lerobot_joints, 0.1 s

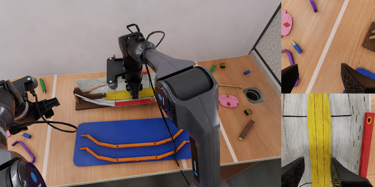R joints 19 119 -91 0 65 -68, 393 -20 55, 2 3 -100, 100 -4 2, 40. L joints 27 83 -52 1 48 0, 272 286 111, 26 13 -96, 43 -90 0, 65. Camera -31 6 646, 56 -7 -83, -12 -99 0
{"right_j1.pos": 18.9, "right_j2.pos": 119.4, "right_j3.pos": -91.4, "right_j4.pos": 0.4, "right_j5.pos": 64.5, "right_j6.pos": -67.9, "right_grip.pos": 40, "left_j1.pos": 26.7, "left_j2.pos": 82.6, "left_j3.pos": -51.5, "left_j4.pos": 0.7, "left_j5.pos": 47.7, "left_j6.pos": -0.3, "left_grip.pos": 65}

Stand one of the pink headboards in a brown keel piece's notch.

{"right_j1.pos": 12.8, "right_j2.pos": 107.6, "right_j3.pos": -84.8, "right_j4.pos": 10.3, "right_j5.pos": 65.6, "right_j6.pos": -58.6, "right_grip.pos": 30, "left_j1.pos": 31.5, "left_j2.pos": 91.0, "left_j3.pos": -59.1, "left_j4.pos": -0.3, "left_j5.pos": 50.5, "left_j6.pos": -16.1, "left_grip.pos": 100}
